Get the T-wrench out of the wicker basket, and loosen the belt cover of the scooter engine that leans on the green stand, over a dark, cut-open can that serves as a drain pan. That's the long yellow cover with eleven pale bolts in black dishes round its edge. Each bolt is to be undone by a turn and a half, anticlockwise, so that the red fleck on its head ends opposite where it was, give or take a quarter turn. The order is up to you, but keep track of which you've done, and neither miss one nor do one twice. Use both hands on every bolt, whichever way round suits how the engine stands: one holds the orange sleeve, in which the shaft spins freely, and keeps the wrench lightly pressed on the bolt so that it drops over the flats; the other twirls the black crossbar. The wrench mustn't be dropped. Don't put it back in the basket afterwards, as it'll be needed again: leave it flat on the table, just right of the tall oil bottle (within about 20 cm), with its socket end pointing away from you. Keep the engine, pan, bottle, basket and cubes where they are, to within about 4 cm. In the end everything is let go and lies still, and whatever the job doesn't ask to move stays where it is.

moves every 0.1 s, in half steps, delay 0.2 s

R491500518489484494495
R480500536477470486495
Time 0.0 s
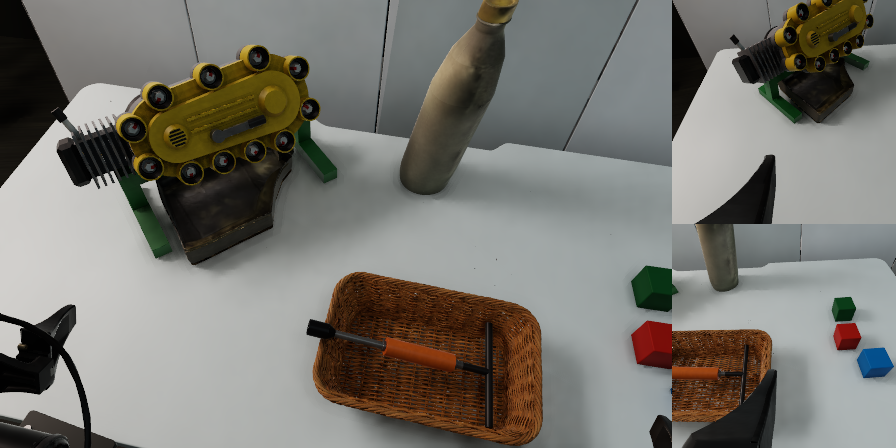C553 R587610277518553583597503477100 L429604306511554583599504484100

R473500550472456481492
R468494559474450479494
R465498562474448479491
R463502564474448479494
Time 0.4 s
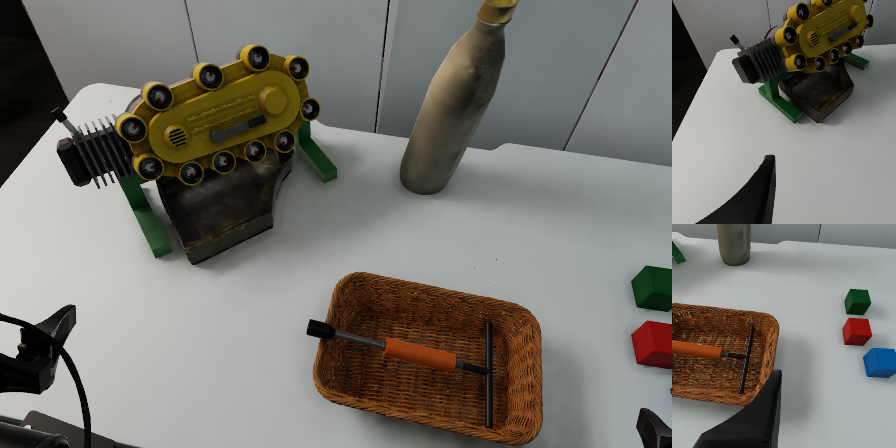C553 R585612282510563577600495492093 L429604306511554583599504484100

R461508564476446480492
R459512565476446482494
R455520565479444484491
R451526566479444484493
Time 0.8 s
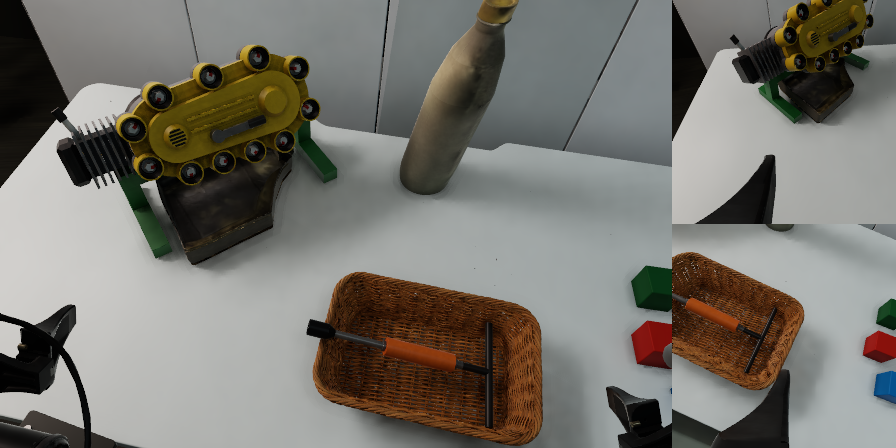C553 R580613291498574567597486518084 L429604306511554583599504484100

R449534565479444486491
R447538563479444486494
R444546559481442487494
R439552556482442489500
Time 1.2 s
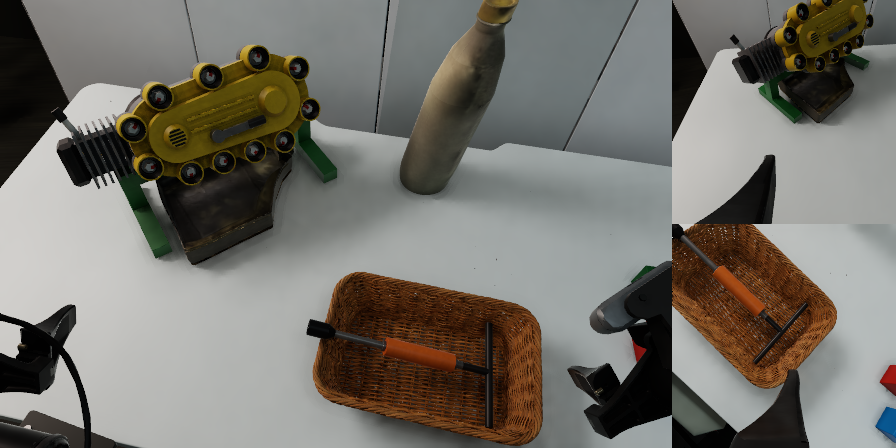C553 R572619302485585550583483553072 L429604306511554583599504484100

R438562550482442489500
R436570547482442491500
R434580541480442492500
R431584535480442494500
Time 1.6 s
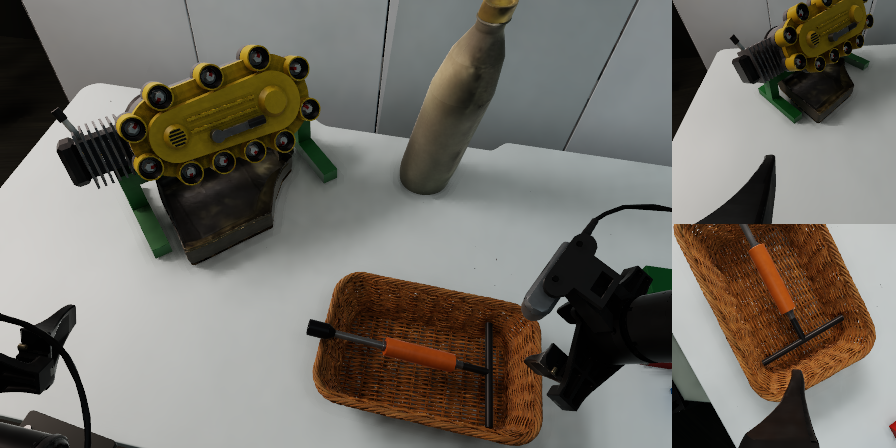C553 R563629311478593531561488578068 L429604306511554583599504484100

R432592527481442495500
R431598521481442495500
R452566515489460498500
R473532509496480501500
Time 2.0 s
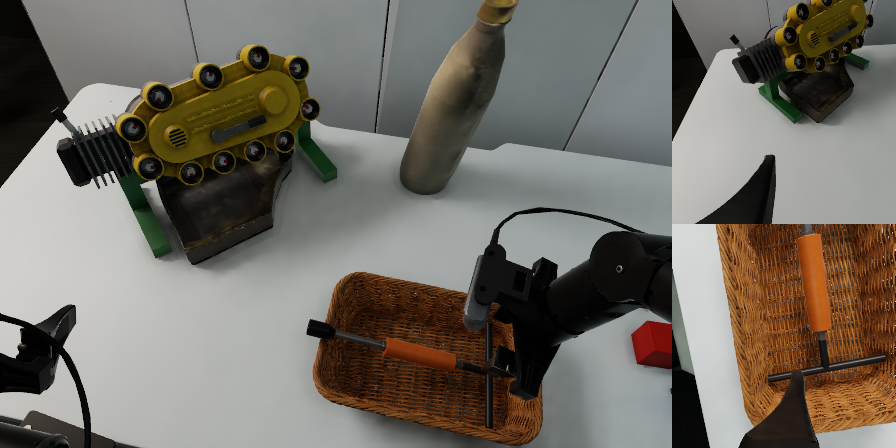C553 R554642316476596513536497593068 L429604306511554583599504484100

R489506508502492502500
R493498505
R493498505
R493498505
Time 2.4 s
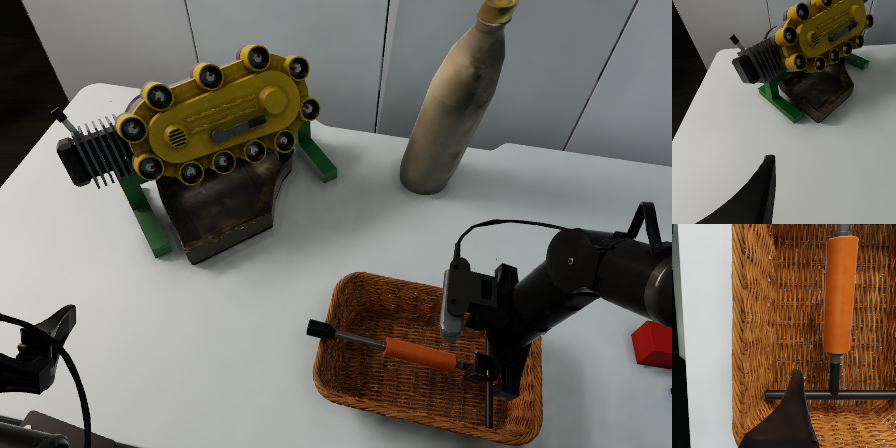C553 R549651317475597504520501598068 L429604306511554583599504484100

R494500503
hold
hold
hold
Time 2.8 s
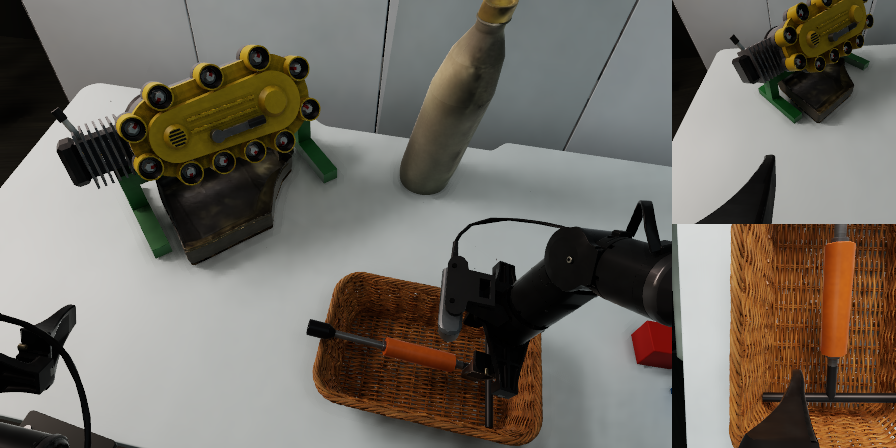C553 R548651318475597504519501598068 L429604306511554583599504484100

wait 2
R487528507498500500492
R474556515498498498492
R470568516500496498489
R472566515502498500492
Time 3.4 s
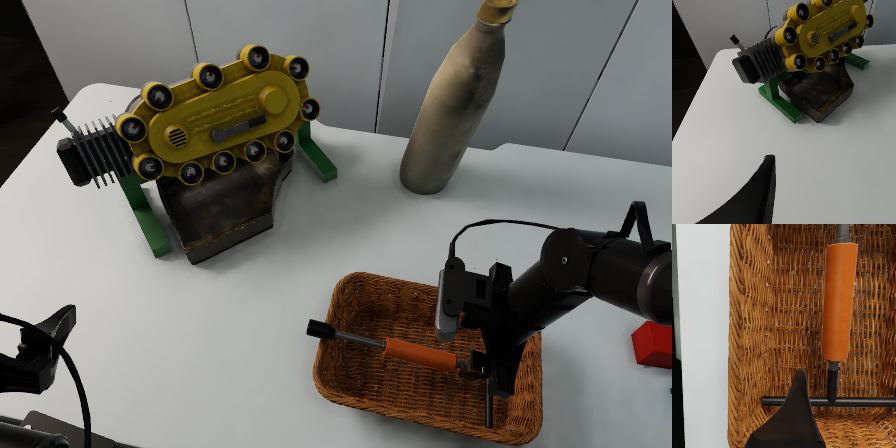C553 R547653318475597503519501598063 L429604306511554583599504484100

R480558512502498500488
R485554505502500500491
R492536500500500500480
R497520496500500500484
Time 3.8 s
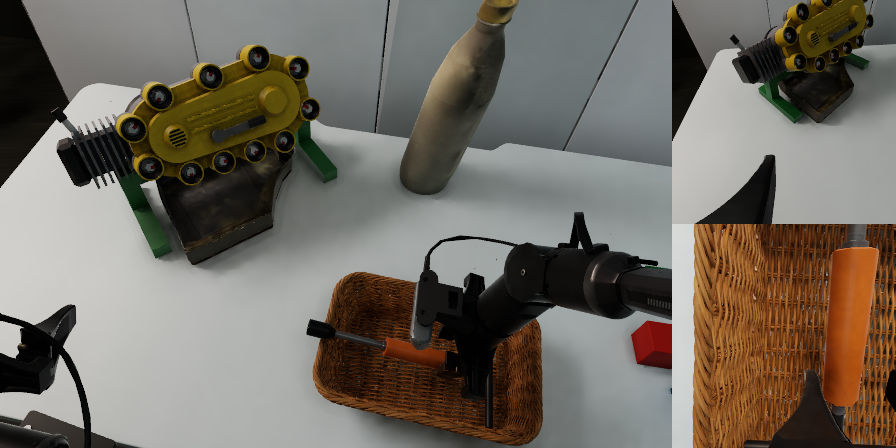C553 R543664321475597504517501598049 L429604306511554583599504484100

R501508494498500500461
R501504496500500500468
R504504499500502500477
R504504499500502500477
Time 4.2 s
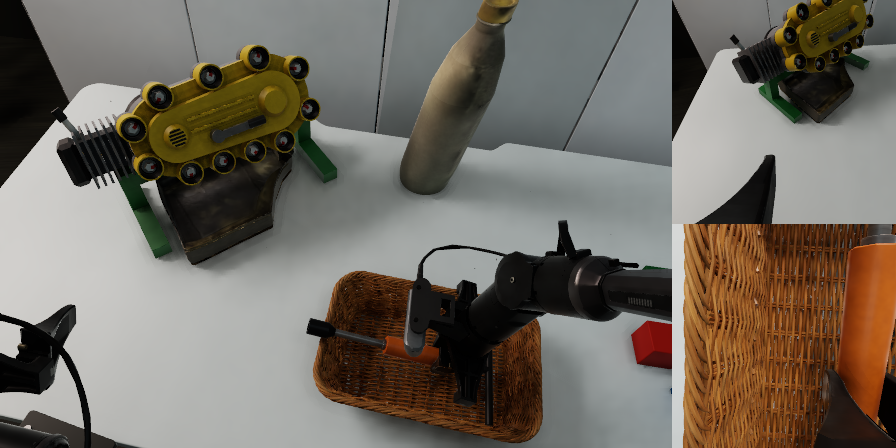C553 R541667321475597503517501599025 L429604306511554583599504484100

R504502499500502500477
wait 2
R502458498 L525502505491510494500
R502412498 L549504513481518487500
R494384499498506502490 L570504517476524482492
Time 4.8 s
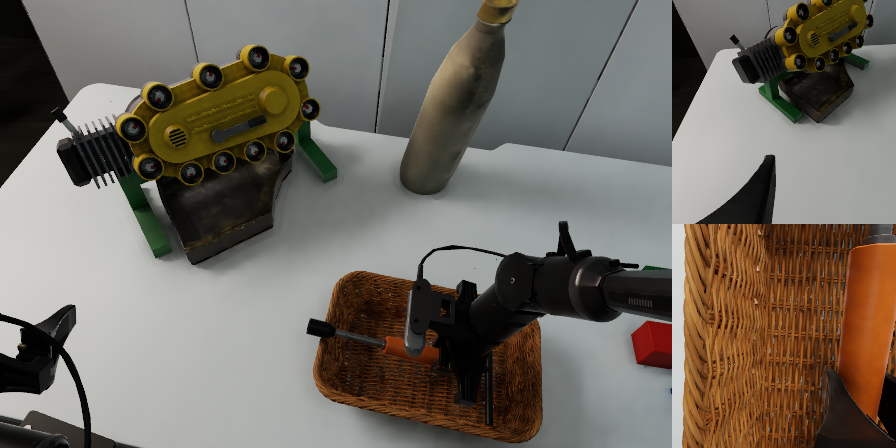C553 R541667321475597504517501599025 L429604307511554583599503484100

R488370500497508507490 L581498517476528478492
R465392500495520515490 L585492519476528478491
R450414495492530524490 L585492517475528476494
R435434492487540531490 L585492517473526475492
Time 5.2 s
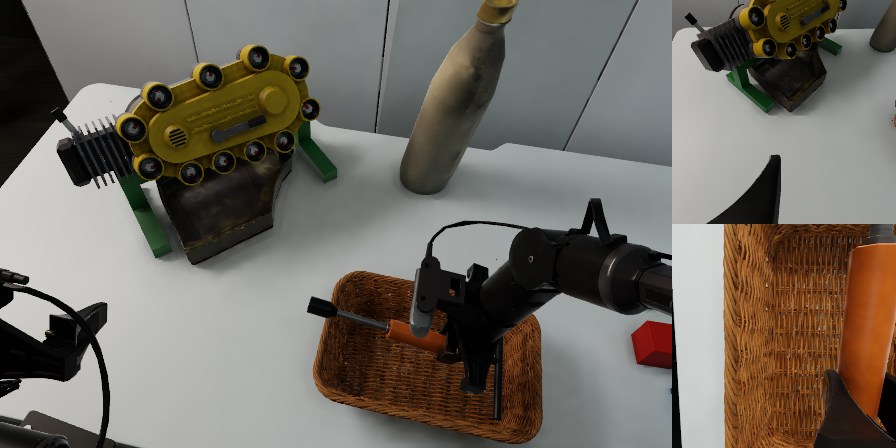C553 R541654320473596502522504597024 L439606308525564573596492474092

R428442493487548537490 L583492517473524475495
R426442496483550538490 L585492519472522473493
R426444498481552538490 L585490519472520473495
R429442501481552538490 L585490519472518471492
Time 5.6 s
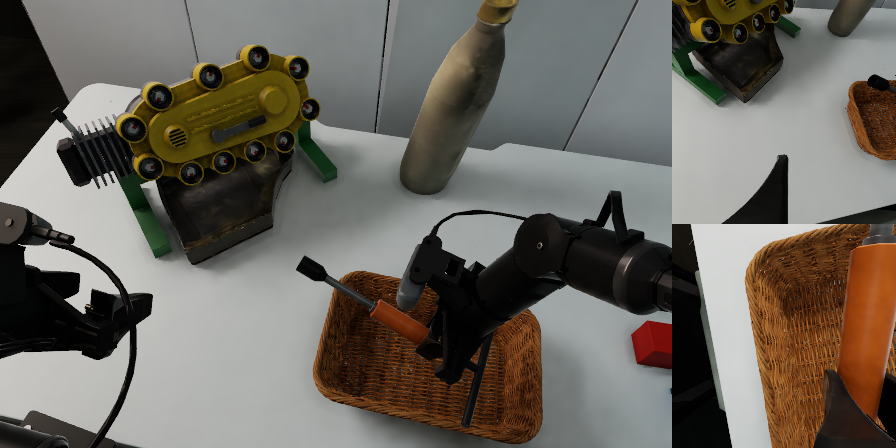C553 R533647317461592501542517589024 L451606311542571557590476464082

R433440502481552538490 L585490521470514471494
R436436506479550539490 L585492521468512471492
R438434508479550539490 L584492523468512471495
R443432509477550539490 L582496527468508469495
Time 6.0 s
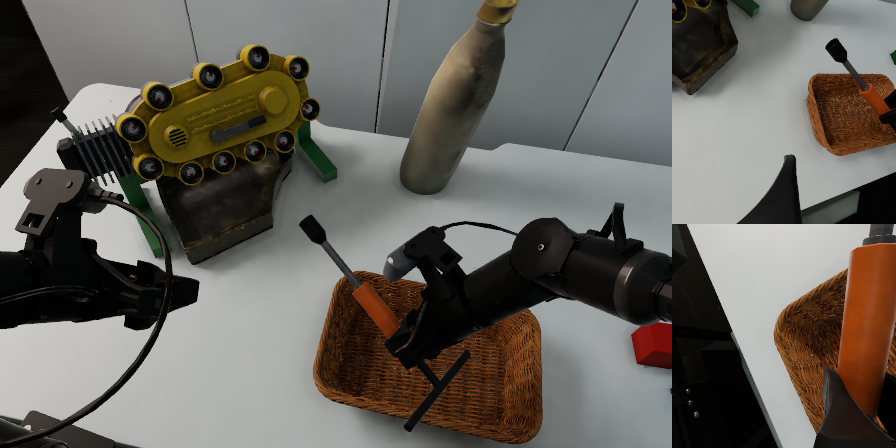C553 R524643315447585502560535572024 L462606313555572542583459461074

R447430508477548539490 L582496527468508469500
R451430509475548539490 L583500531468504471500
R453428511475546539490 L584502533468502471500
R456428512473544540490 L582508535467498474500
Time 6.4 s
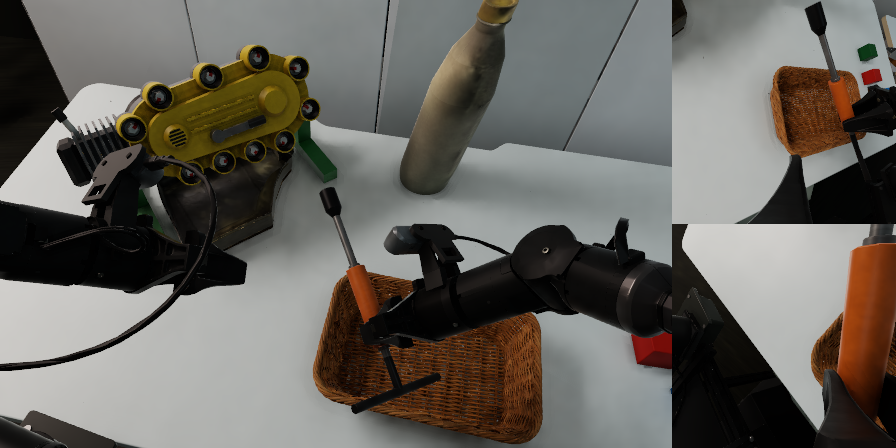C553 R515638315434574509570558540024 L476607317568569523573439468067

R458428514473544540490 L580512538467498474500
R462428513471542540490 L579516540465494474500
R464426513471542540490 L579520542465494476500
R473436507483526530490 L555510530476494482500
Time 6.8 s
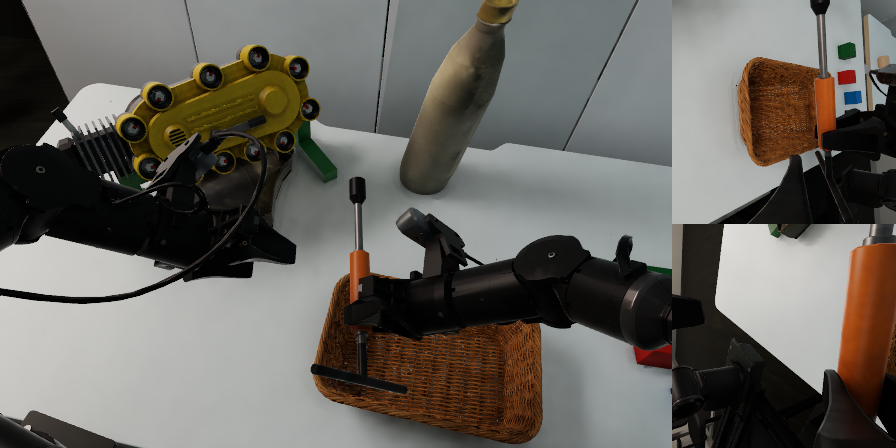C553 R510633317426566516567573512024 L487609322576564512565427481067

R480446504495512519490 L532500516490498490500
R486456499506500511490 L515494505497500494500
R487458496508494509490 L511492502
R487458496510494508490 L510494500
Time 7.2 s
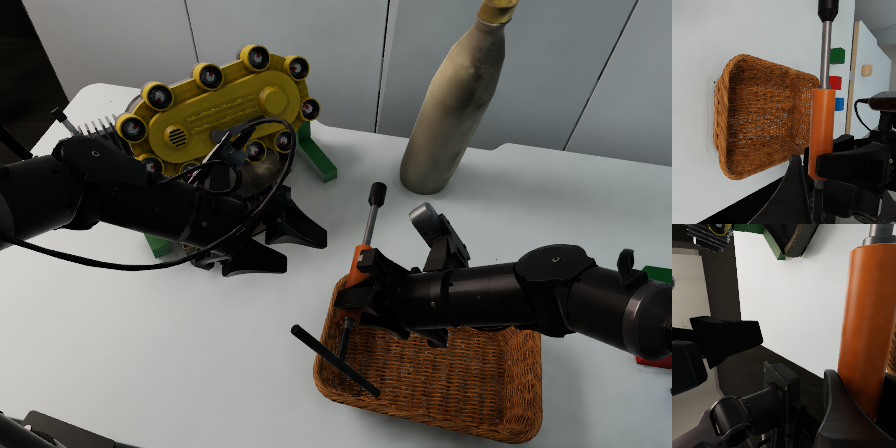C553 R507629318422559523557581486024 L495613328581559506559419496067

R487458496510492508490 L508494500
R487464496509492506490 L506496499
R489472498507494505490 L504496497
R494484499505496503490 L504498497
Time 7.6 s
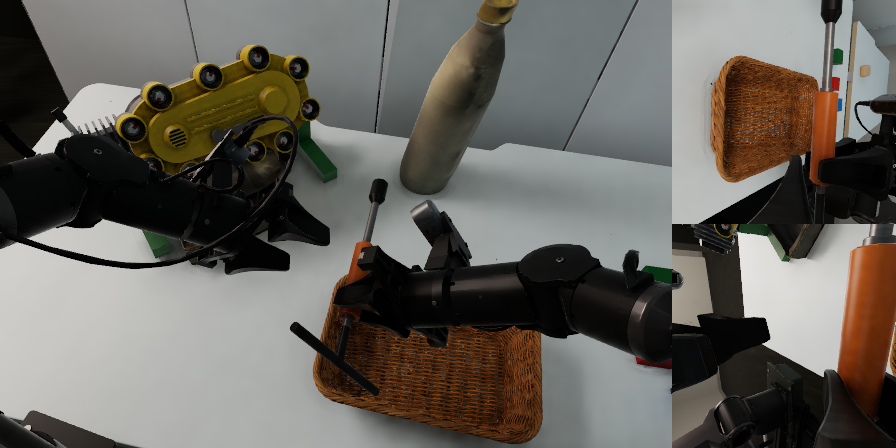C553 R506627318421557524556582487024 L496612328581558506558419496067

R498494498
hold
hold
hold
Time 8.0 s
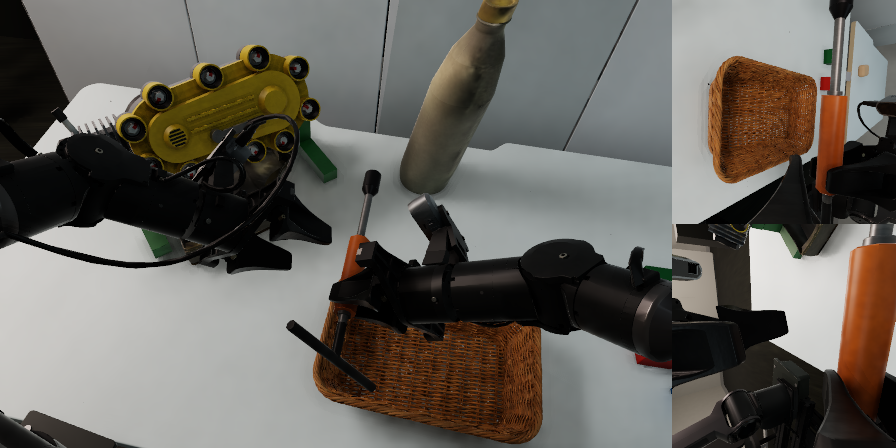C553 R505624318420555523554583490024 L497612328581558506558419496067

L530520496502506500493
L562540496504510501493
L575550500506510501490
L573550509509504502493
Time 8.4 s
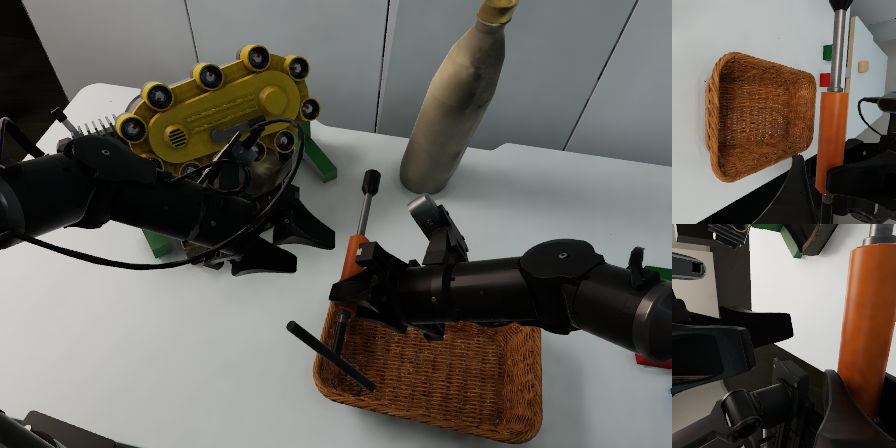C553 R505624318420555523554583491024 L500613327582557503558418494062

L561542511506500501488
L553536510504498501491
L532522510502498502480
L514510510502496502484
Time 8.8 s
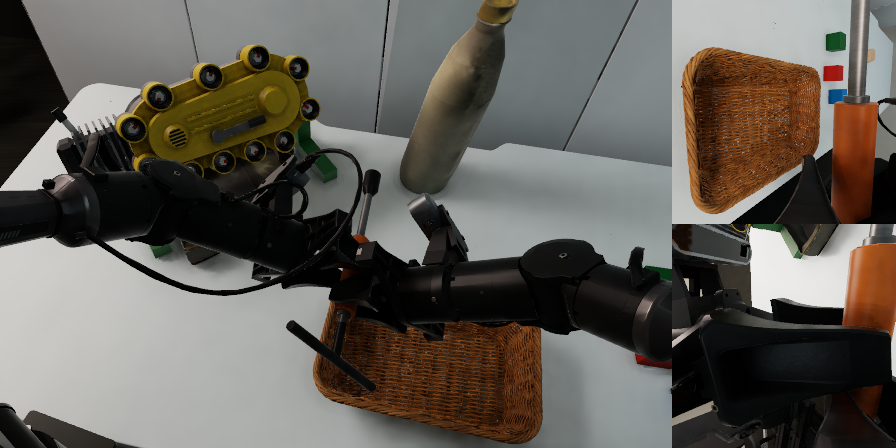C553 R505624318420555523554583491024 L510621326581558500558419490050

L503504507502498500462
L501502506502498500469
L501500504502498500478
L498500502502498500478
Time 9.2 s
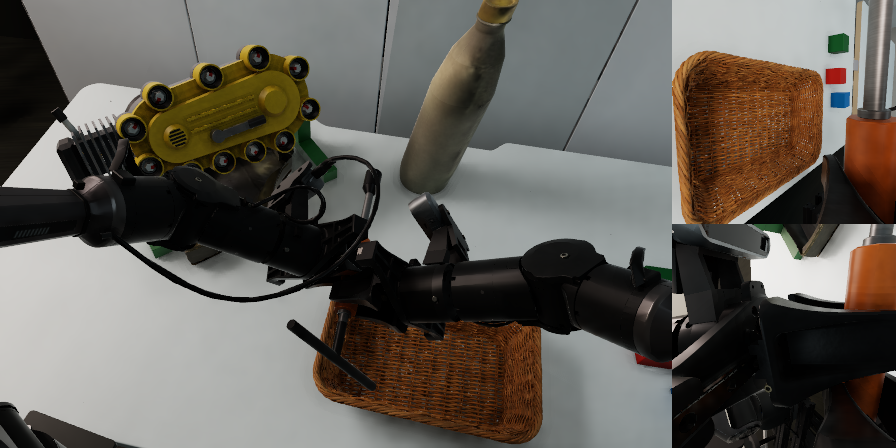C553 R505624318420555524554583491024 L514624327581559501558419490023

L498500502502498500478
hold
hold
hold
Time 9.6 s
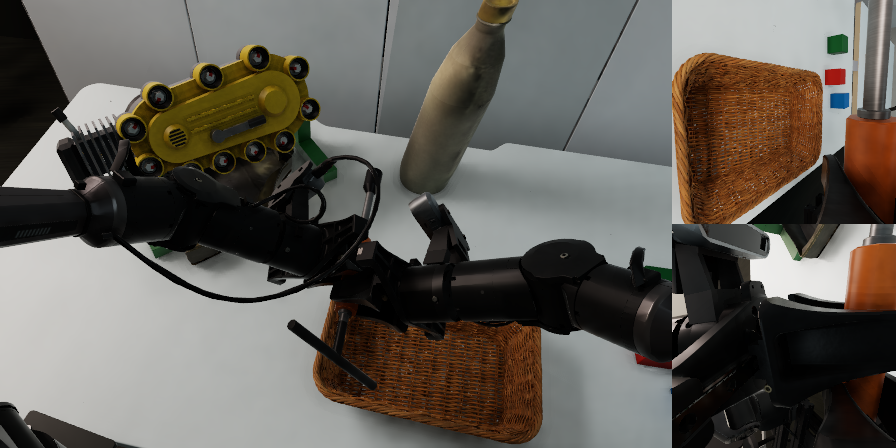C553 R505624318420555524555583491024 L514624327581558502558419489023

R498500498498500500533
R500498498498500500533
R515490493498500500527
R536488497500502498508 L503494493
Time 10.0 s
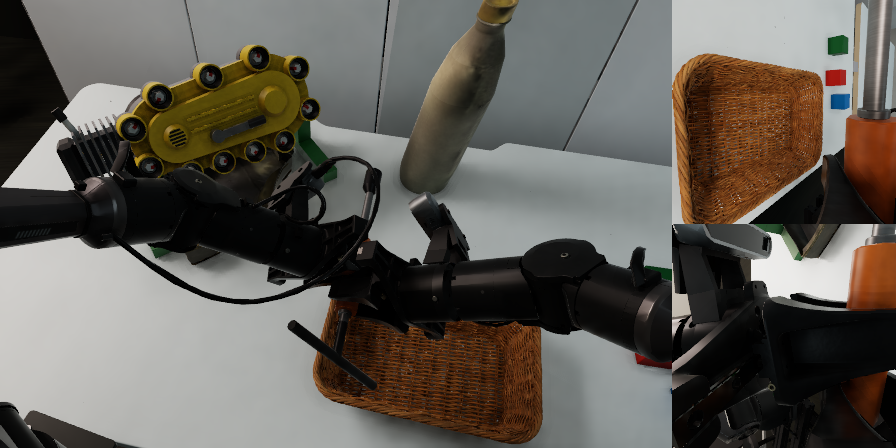C553 R505624318420555524555583491029 L514624327581558502558419489023

R567474489 L506492491498506498490
R592468483499502494500 L505492493
R567476500500510488493 L494494513491492498490
R529498513500516480493 L485492537485480497490
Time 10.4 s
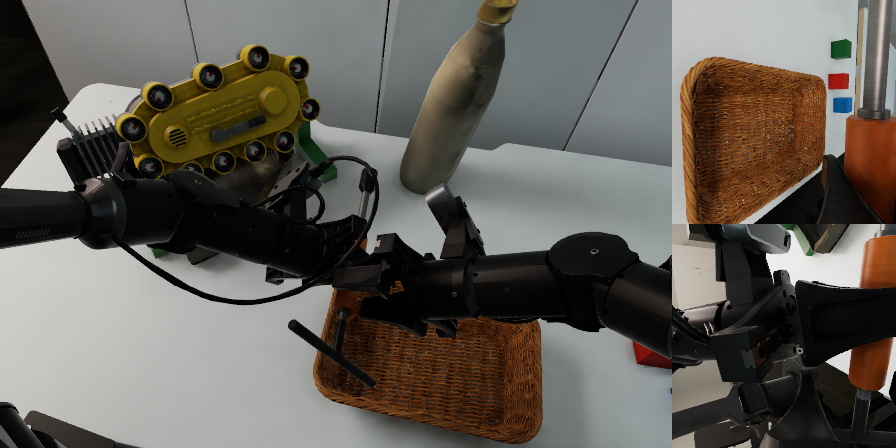C553 R509616316417551523551586492056 L514625328581559503559420490023

R504506532502522477489 L478492555479470496490
R499504547508526476492 L472492568477466496490
R502498555510528476489 L471490571477466496490
R503496557512526475492 L470490569477466496490
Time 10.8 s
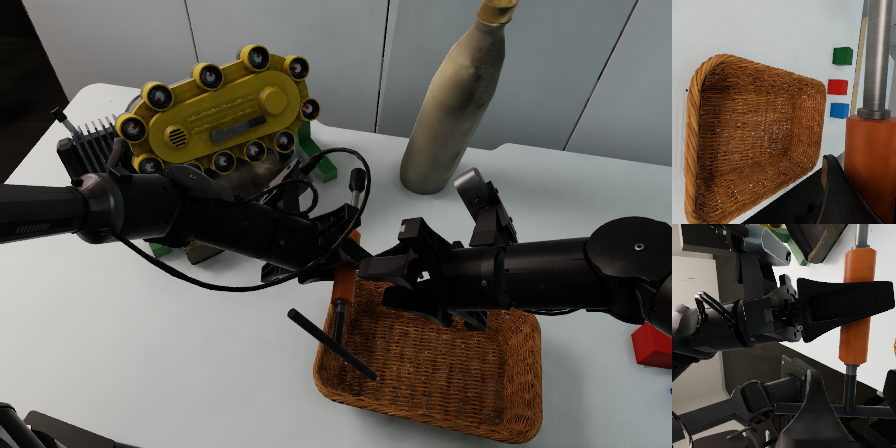C553 R513611316422556528555583489045 L512625332581559505558419503023

R503494560514526475489 L472490566477466494490
R504494562514524475492 L472492566477466494490
R504492566516524475488 L470492567477466496490
R507490568516524475491 L470492567477466496490
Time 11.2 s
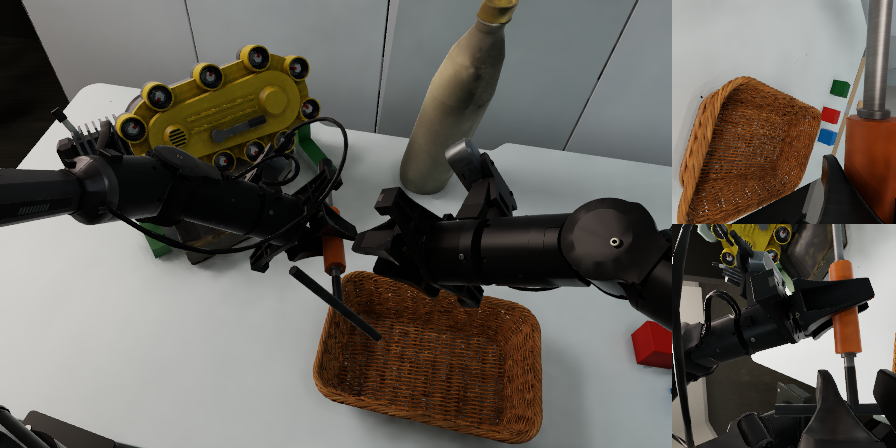C553 R512607323432562539562577486032 L508624341580558512554420524023

R507486572518522476488 L468490567477466496490
R506484576520520478492 L468490569477466496490
R504482577520518478490 L468490569477466496490
R504482577520516476494 L468492567477464496490
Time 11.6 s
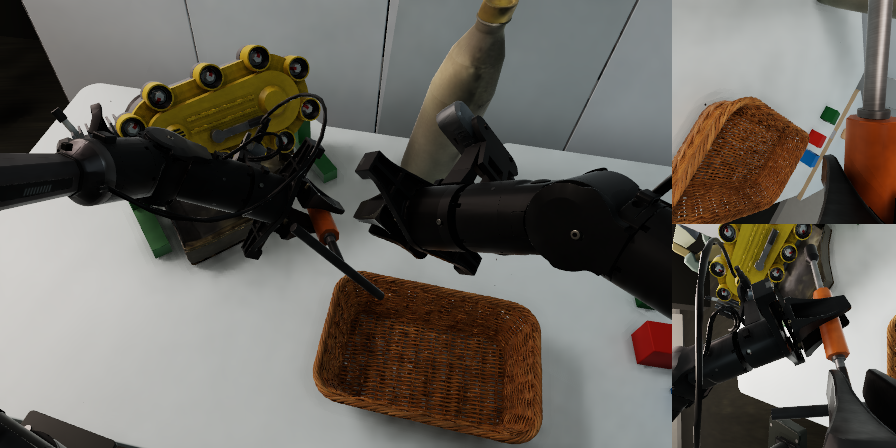C553 R512603332444565551569571484017 L503624351579559518547424544023

R505480580520516476489 L468492567477464496490
R505480582522514476492 L466492567477464496490
R503492560517508483500 L473492552486474499490
R502504534510504488500 L482492534494484499490
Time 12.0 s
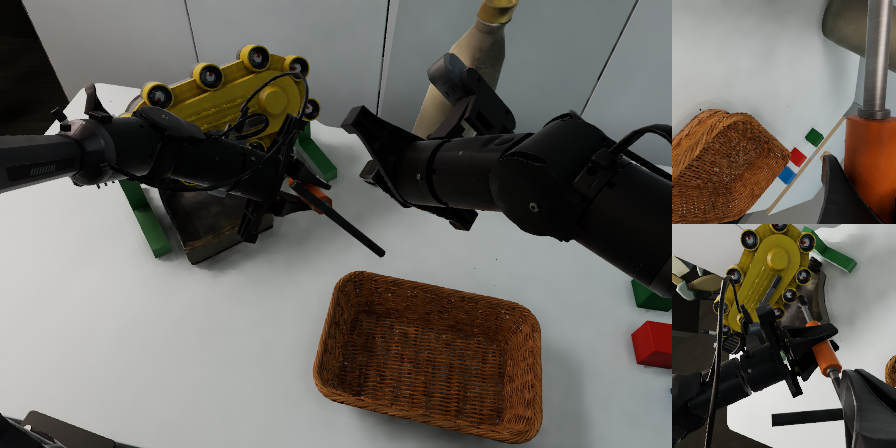C553 R512597343457565562574565483000 L499624360576561524536431562023

R499514516505500493500 L489492518500492500490
R498514513503498493500 L495492515
R496514513503498493500 L495490515
R496514513505498493500 L495490515
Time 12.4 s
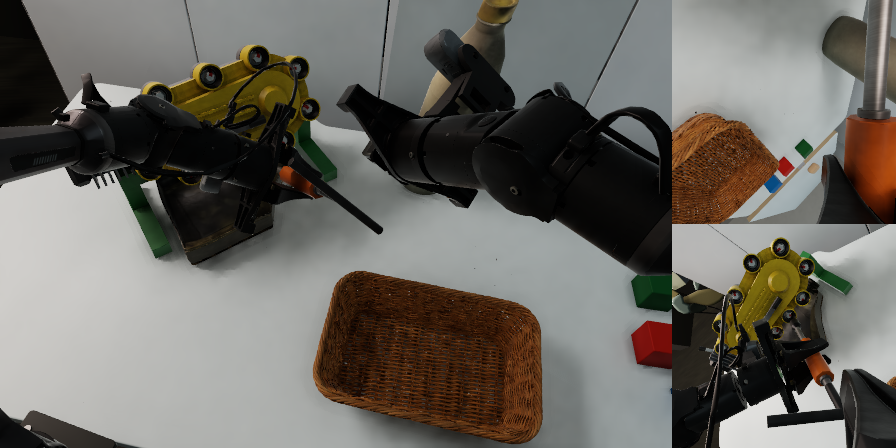C553 R513595348461564566576563483000 L497624364574562526530434569023

R498512511503498495500 L494492513
R497506507 L496496509
R498504502 L495498507
L497498505
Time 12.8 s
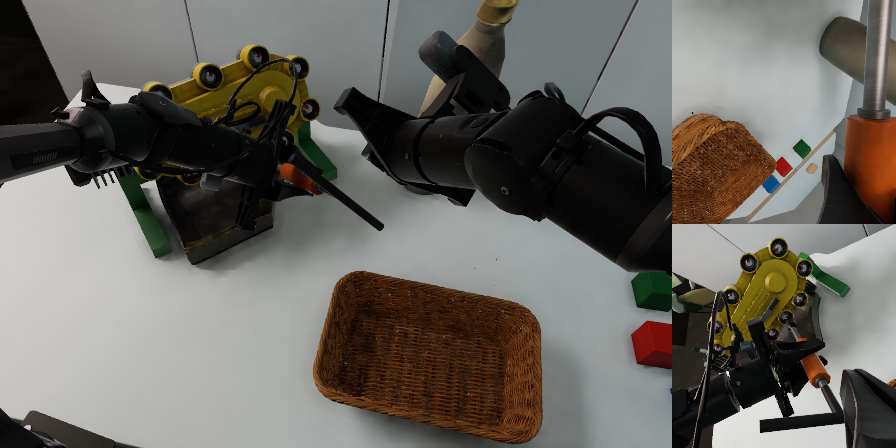C553 R513596349463565566578561484000 L497623365574561527530434569023

L497498505
hold
hold
hold
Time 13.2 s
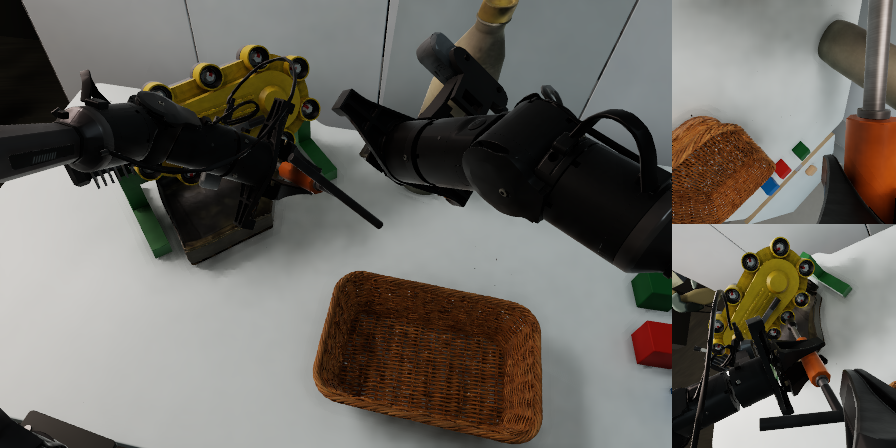C553 R513597349462564567578561485000 L497623366574562528530434569023

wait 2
R488504521 L496502509
R477512539 L490506520502502502490
R474514544502500500500 L490508520
R479514539504502501500 L492510512
R483508530507504503500 L498508500
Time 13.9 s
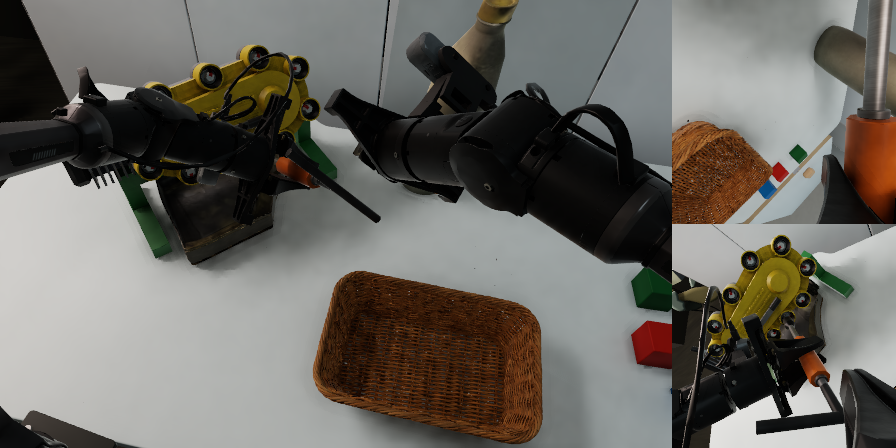C553 R510599352463565566578560485000 L495623368573561530529433568023

R487504527509506504500 L503506493
R488502525511508504500 L505504493
R488502523511508504500 L505504493
R482510524509506502500 L500508500
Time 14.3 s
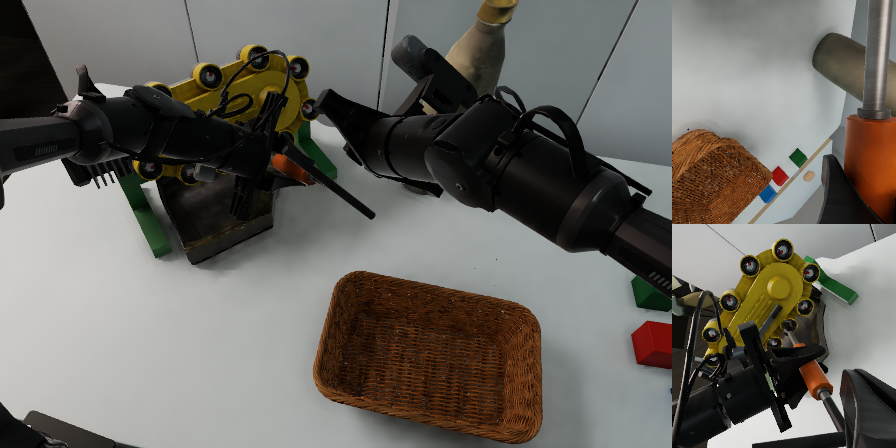C553 R508602357464563569578561486000 L494624370573562530529433568023

R477518527507504503500 L496510509
R455508519505498505500 L491512516
R432490509504490511500 L488512521
R418480487503486514500 L484516525
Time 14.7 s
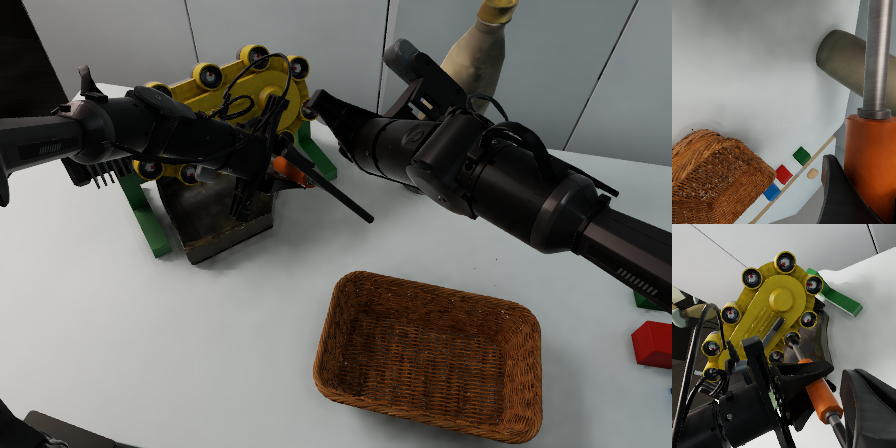C553 R506605362466559573578561486000 L494625370573562528531433568023

R417482471499482514500 L481518530
R442490474498488511500 L484512525
R469494486497494507500 L486512523
R487494494 L486512523500492502490
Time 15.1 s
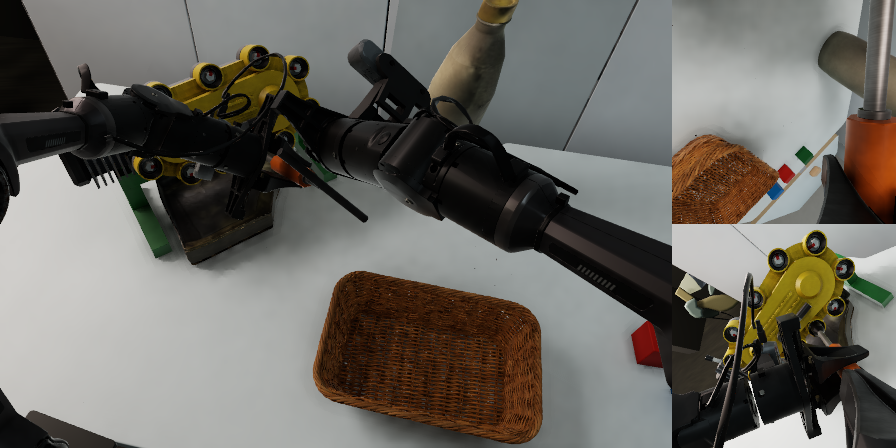C553 R497604361459557571576565492000 L493627371574562525532433567023

R491492498 L486512523502492502490
R491492498 L484512521502492502490
R493494497 L484510521502492502490
R495496497 L483510519503492504490
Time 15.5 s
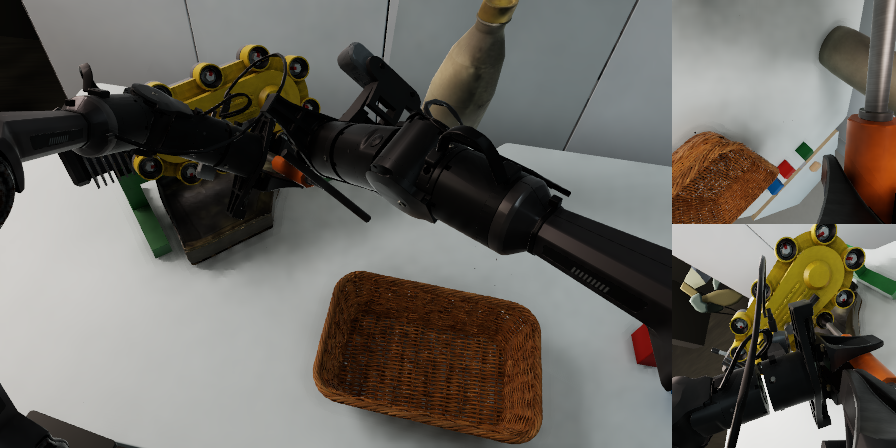C553 R493604359456556570575566493000 L494627371576561523532434567023

L481510520503492504490
L481510520503492504490
L483508519503492504490
L481508520503492504490
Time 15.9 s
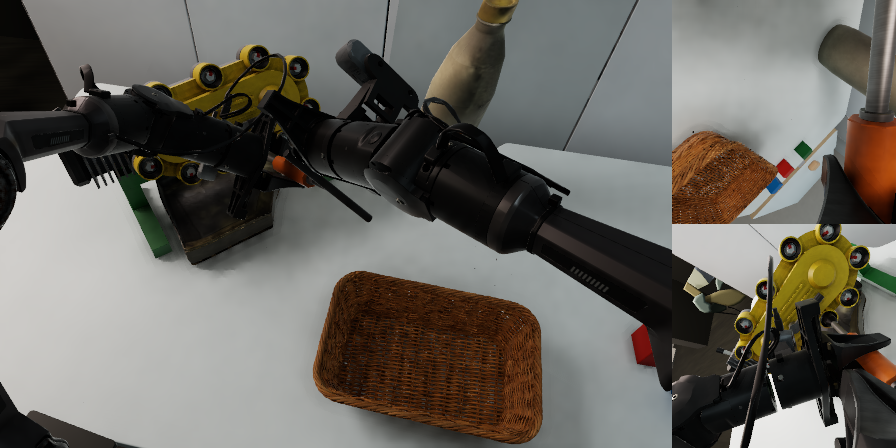C553 R492603359455556570574567493000 L494627372577560523532433568023

L481510520503492506490
L481508520503492506490
L481508520503492504490
R477514478494492503500 L486504515503492504490
R455528456489486504500 L494500509503492506490
R454560431480484500500 L492500510503492504490
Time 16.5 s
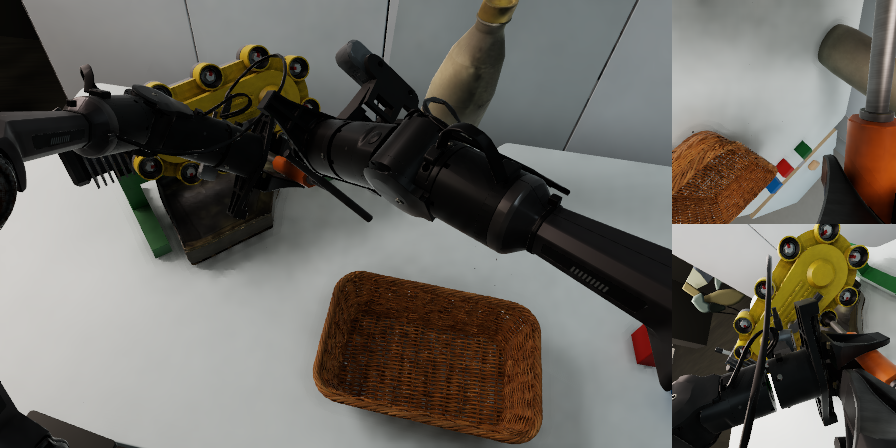C553 R492603359455556569574567493000 L494627372577560523532433568023

R464590417475484495500 L492500510503492504490
R516618432471496485500 L493496503503494504490
R562630450470506479500 L496492499500494502490
R609602498481520475500 L496492499500494502490
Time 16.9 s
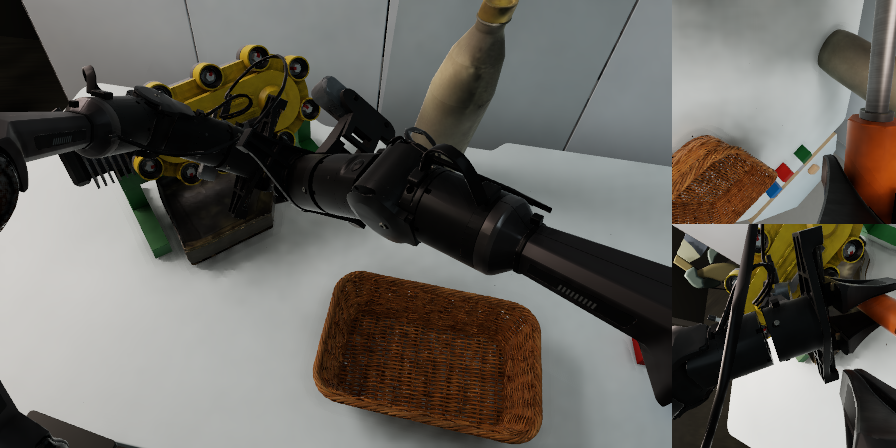C553 R487612349451564559575566491000 L494628372576561525531433568023

R640568539493530475500 L496492499
R638498584512534479500 L496492499
R622442609526532485500 L494492499
R558390601535518500500 L493490497
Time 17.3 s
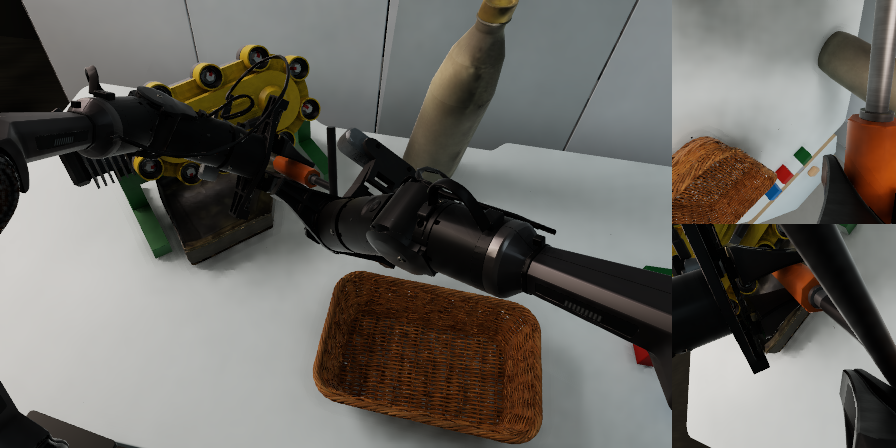C553 R499626347463574556581555480000 L494628373575561525531434568023

R503354591541508515500 L493494495
R433362543533490526500 L493500493505504505490
R382386498522476530500 L496502491505506505490
R365456442503466526500 L500506492503506504490
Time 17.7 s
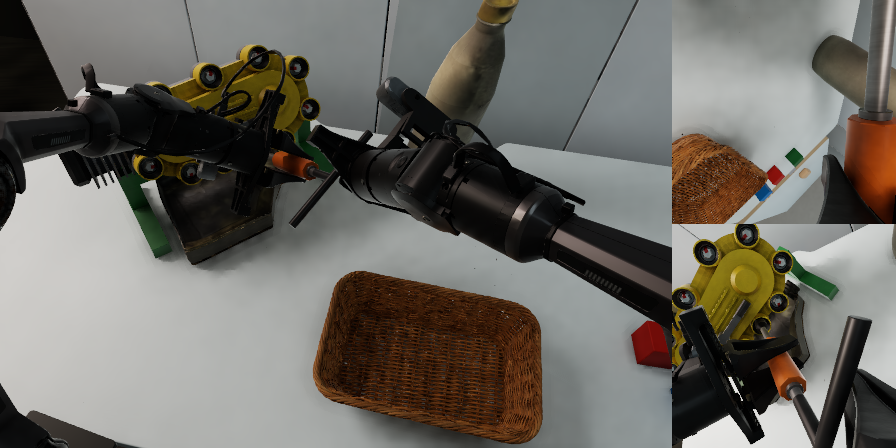C553 R508614361471566569580556480000 L494626374575560528527434570023

R360510404488462523500 L505506495
R420578397475474507500 L508500499
R480626406466488492500 L509496502
R557636448468506480500 L509496502497496496490
